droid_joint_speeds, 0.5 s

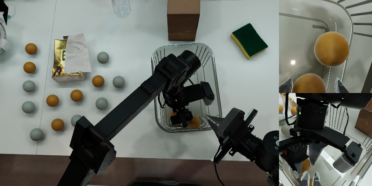R joints 22 60 20 14 -25 -13, 268 -114 135, 60 71 -37, 77 -64 2, 6. L joints -42 139 124 -80 21 35, 295 -42 39, -34 -21 -92, -90 -22 38, 46. Camera 150 9 845, 25 9 -96, 3 -100 -8

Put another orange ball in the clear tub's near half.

[0.00, 0.00, 0.00, 0.00, 0.00, 0.00, 0.93, 0.00, 0.00, -0.01, 0.01, 0.00, 0.00, 0.46]
